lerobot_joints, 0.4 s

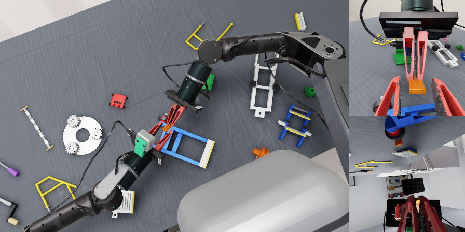R joints 24 154 -89 41 -59 113, 367 4 168, -48 71 -51, -87 -47 15, 5. L joints -4 129 -45 104 25 -78, 352 36 177, 43 -87 -23, -87 -47 16, 29. Camera 217 68 923, 21 -10 -97, -44 -90 0
{"right_j1.pos": 24.4, "right_j2.pos": 153.8, "right_j3.pos": -88.7, "right_j4.pos": 41.0, "right_j5.pos": -58.8, "right_j6.pos": 112.6, "right_grip.pos": 6, "left_j1.pos": -4.1, "left_j2.pos": 129.3, "left_j3.pos": -44.5, "left_j4.pos": 103.6, "left_j5.pos": 24.7, "left_j6.pos": -77.7, "left_grip.pos": 32}

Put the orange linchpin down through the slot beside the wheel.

{"right_j1.pos": 24.4, "right_j2.pos": 153.8, "right_j3.pos": -88.7, "right_j4.pos": 41.0, "right_j5.pos": -58.9, "right_j6.pos": 112.6, "right_grip.pos": 0, "left_j1.pos": -4.2, "left_j2.pos": 130.0, "left_j3.pos": -45.0, "left_j4.pos": 103.8, "left_j5.pos": 25.0, "left_j6.pos": -77.6, "left_grip.pos": 0}
